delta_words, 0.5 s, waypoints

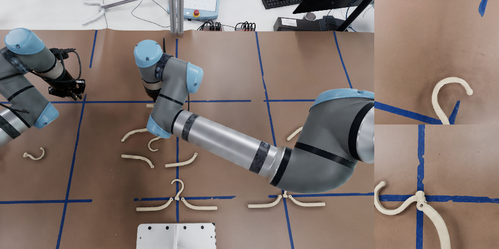R -93 753 374, 1 100 -1, 5 -1 -100, 11. L -431 750 404, 0 100 0, 96 0 29, 17. Camera 798, 2 93 36, 100 -2 0

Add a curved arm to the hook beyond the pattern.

R left 6 down 3 away 1 ccw 1 close 11 L down 4 tipaway 0 close 17
